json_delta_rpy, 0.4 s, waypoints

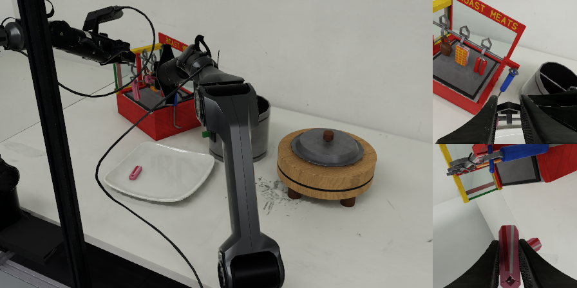R 412 168 220, 39 79 -48, -43 -30 -85, 17. L 380 230 279, 86 -18 -48, -2 -95 32, 21. Camera -546 -541 711, 76 42 -50, 49 -87 0

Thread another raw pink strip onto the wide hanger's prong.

{"right": {"position": {"x": 1.4, "y": 13.6, "z": -6.1}, "rotation": {"roll": -0.1, "pitch": 0.2, "yaw": 0.3}, "grip": 0.00}, "left": {"position": {"x": -0.2, "y": -1.6, "z": -0.6}, "rotation": {"roll": -0.2, "pitch": 0.2, "yaw": 0.1}, "grip": 0.00}}
